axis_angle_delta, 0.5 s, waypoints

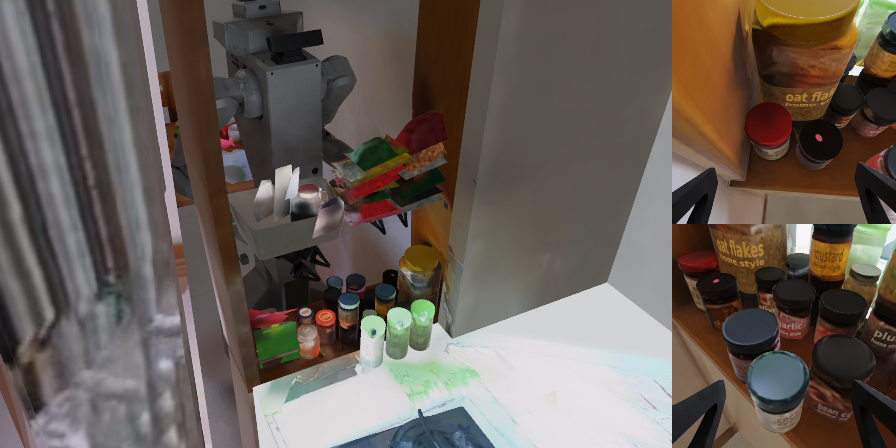R 346 -27 117, 74 59 -33, 62 -78 0, 82. L 363 247 217, 79 1 -61, 2 -100 1, 89. Camera 1735 -724 1374, -73 39 -56, 48 88 0

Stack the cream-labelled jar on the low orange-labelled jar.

right position: 0.9 2.7 -3.8; rotation: -0.33 0.25 0.91 0.4; gripper: 6.6
